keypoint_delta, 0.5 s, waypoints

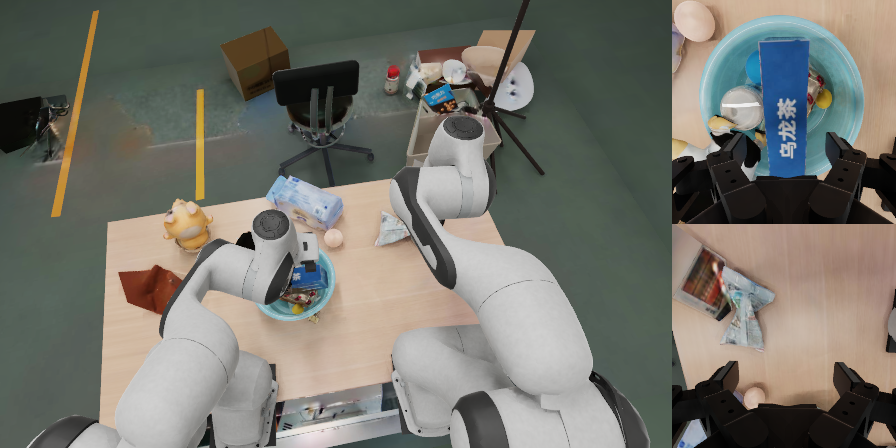R 214 860 477, -1 100 2, 7 2 -100, 85. L -141 983 374, -4 100 9, 11 9 -99, 70. Camera 1179, -1 89 47, 100 1 0

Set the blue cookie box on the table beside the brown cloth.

L497573507502500493498501502
